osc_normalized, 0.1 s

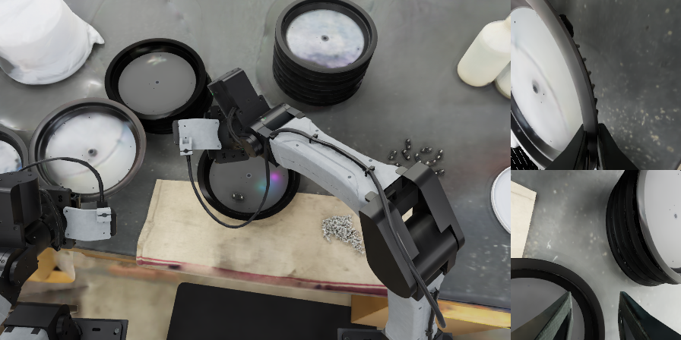R 375 60 114, 36 51 -79, 86 14 48, 37. L 232 293 117, 68 -2 -74, -74 2 -68, 10. Camera -33 -28 840, 42 0 -91, 4 -100 2

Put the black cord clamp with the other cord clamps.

[-0.036, -0.029, -0.012, 0.028, 0.049, -0.033, 0.26, 0.072, -0.025, 0.015, -0.003, 0.013, -0.009, 1.00]
